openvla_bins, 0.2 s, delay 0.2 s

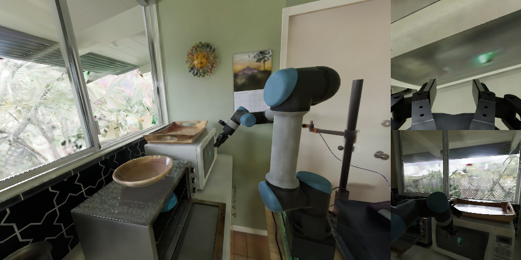R 152 104 1005, -57 80 19, 47 13 87, 45. Camera 597, -7 -97 -22

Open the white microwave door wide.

140 128 170 144 121 123 135
